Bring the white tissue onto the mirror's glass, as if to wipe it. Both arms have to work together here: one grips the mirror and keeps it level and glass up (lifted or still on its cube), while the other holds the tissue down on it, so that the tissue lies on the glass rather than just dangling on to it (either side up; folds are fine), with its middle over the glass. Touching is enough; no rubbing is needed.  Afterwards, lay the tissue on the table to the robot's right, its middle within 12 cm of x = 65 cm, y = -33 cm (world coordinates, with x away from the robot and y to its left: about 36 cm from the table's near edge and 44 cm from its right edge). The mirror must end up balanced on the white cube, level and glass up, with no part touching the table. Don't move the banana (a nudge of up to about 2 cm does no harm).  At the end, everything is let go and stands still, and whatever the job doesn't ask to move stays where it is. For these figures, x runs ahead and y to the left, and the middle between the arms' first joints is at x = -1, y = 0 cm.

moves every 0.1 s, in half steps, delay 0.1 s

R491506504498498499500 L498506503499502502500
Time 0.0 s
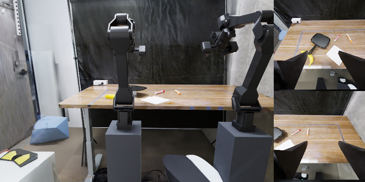C513 R620506494506560580600498493087 L495513501505567574600499494087

R481512507498494499500 L495510508497504501500
R475518510497492501500 L493514507496506500500
R476518511497492501500 L492512509497506501500
R478518510496494500500 L495512508497506501500
R485510505 L496508507
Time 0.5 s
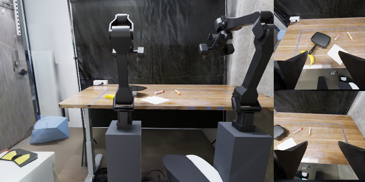C513 R615509495502562578600498499086 L493516503507569572600500491087

R485510505498496499493 L497508505499504502493
R480512509498494499493 L496512507497504501493
R475518510498492499500 L494514510497504501500
R478516510498494499500 L494514510497506501500
R478516510497494498500 L494510510497506501500
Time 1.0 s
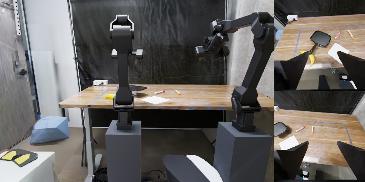C513 R610513497498563577600498504080 L491519505509571570599500487080

R478516510497494498500 L493512507497506501500
R478516510498492499500 L492514509497506501500
R478516510497492501500 L495512508497506501500
R478516510496494500496 L495512508497504501500
R478516510497494498500 L495510508497504501500
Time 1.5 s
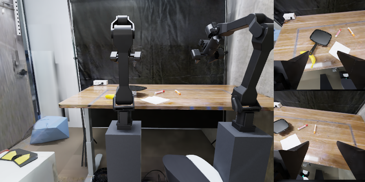C513 R605517500495565575599497510077 L490522507512573568598500483079

R476516508498492499500 L494512510496506502500
R478516510498492499505 L494512510496506502500
R478516510497494498500 L492514509497506501500
R475516510496494500500 L494512510497506501500
R475516510497494501500 L494512510497506501500
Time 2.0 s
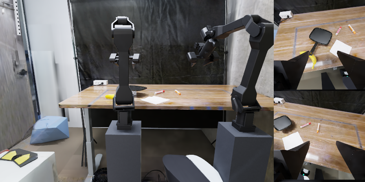C513 R599521502491568573599496516074 L488526509514575565598500478079

R478516510498492499500 L495510508499504502500
R479514511498494499495 L495510508497504501492
R476516508496494500495 L492512509497506501492
R475514510498492499500 L492512509497506501500
R476514511498492499500 L495512508497506501500
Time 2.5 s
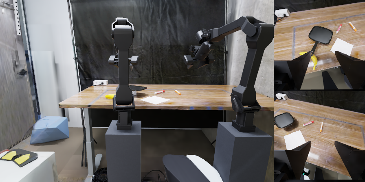C513 R593525504487569571598496522068 L486529511517577562597500474071

R478516510497492501500 L495512511497506501500
R478516510496494500500 L494512510497506501500
R475516510497494498500 L492514509496504502500
R478514510498494499500 L495512508497504501500
R478514510498492499500 L494510510497506501500
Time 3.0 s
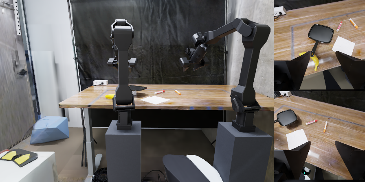C513 R587529507483572568596496528069 L485533513519579558595500470071

R478514510498492499500 L492512509497506501500
R475514510498492499500 L492512509497506501500
R478516510497494501500 L495514508496506502500
R476516508496494500500 L494512510
R475516510497492498500 L494512510497504501500
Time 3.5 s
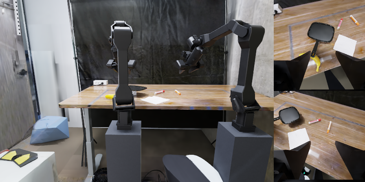C513 R582533509479573565594496534069 L483536515521581555594500465071

R475516510498492499500 L492512509497506501500
R478516510498494499500 L492510509497506501500
R478514510498494499491 L495512508497506501492
R478514510498492499491 L494512510497504501492
R478514510497492501500 L492512509497504501500
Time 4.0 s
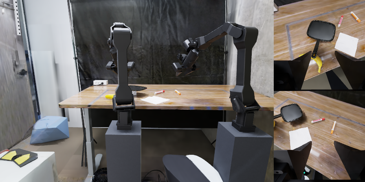C513 R577537511476575562592496539059 L482540517523582552592499461062

R475516510496492500500 L492512509497506501500
R475516510497494498500 L495512508497506501500
R476514511498494499500 L494512510497506501500
R478514510497494501500 L494512510496504502500
R478514510498492499500 L494510510499504502500
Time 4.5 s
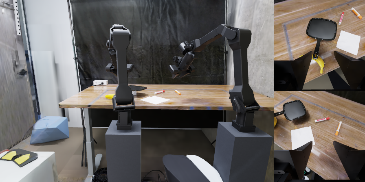C513 R571541514473577558589497545059 L480543519524584548590498457062

R478516510498492499500 L494512510499506502500
R478516510497492498500 L495514508497506501500
R478514510497494501500 L495512508497506501500
R475514510497494501500 L495512508497504501500
R476518508497494498500 L494514510497504501500
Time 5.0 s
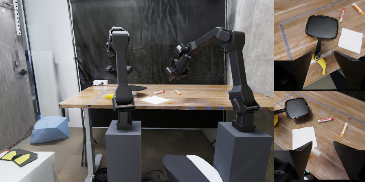C513 R565545516470578555586498550059 L479547521526586545588498453062

R475514510498492499500 L496514510496506502500
R478514510498492499500 L495514508496506502500
R479514511497494501500 L495512508497506501500
R479516511497494501492 L496514510497504501493
R479518508497492498492 L500514507497504501493
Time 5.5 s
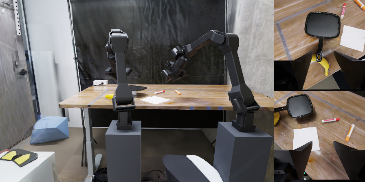C513 R559549519467579551583499556055 L477551523527587541586497449058

R480522509497492498500 L501514510497506501500
R480520509498492499505 L501514510497506501500
R482520510497494501500 L501514510497506501500
R483518508498494499500 L500512507497504501500
R483516508498494499500 L500512507497504501500
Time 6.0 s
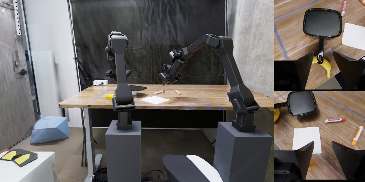C513 R555554521465581547580499560049 L477554525528589537584496446054

R484514507498494499500 L500512507
R485514505497494501500 L499510506499504502500
R492508505 L500504504
R495508504 L500502504
R495508504 L502506504
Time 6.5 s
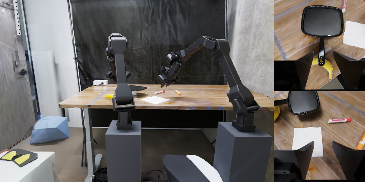C513 R552558522463582544577500564049 L477557526528589535582496443054

R495514504 L501508503
R495512504498498499500 L501506503500502500500
R496510502 L502506504
R498508503 L502504504
R496508502 L501504503
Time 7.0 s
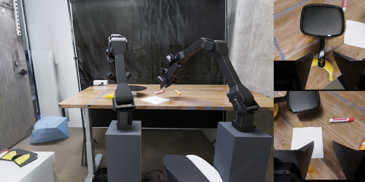C513 R551561523463582543577501564049 L478559527529589534582496443054

R498508503 L501504503
R496508502 L501504503498500499500
R496510502500498500500 L503504502
R496508502 L501504503
R496508502 L502504504
